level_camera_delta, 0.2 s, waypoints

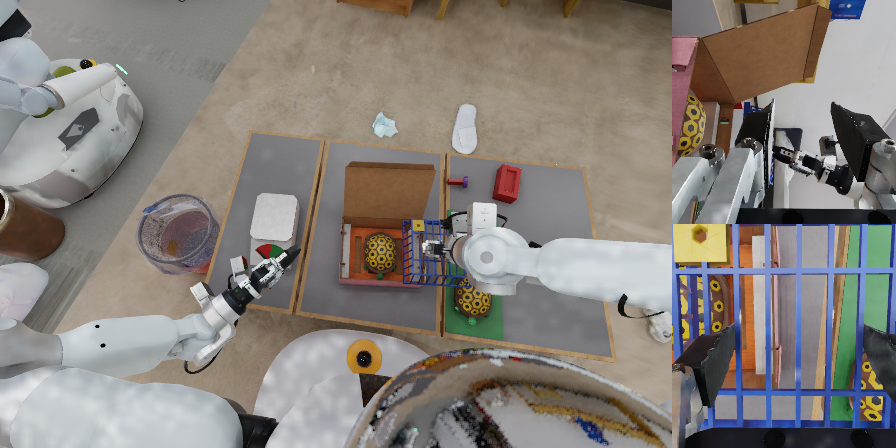R 258 769 232, 2 94 34, 100 1 -6, 75. L -107 731 214, 74 0 67, 0 -100 0, 37. Camera 1183, -1 93 36, 100 1 0

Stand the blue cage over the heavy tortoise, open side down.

R468503503500500500489 L500500500500500500499
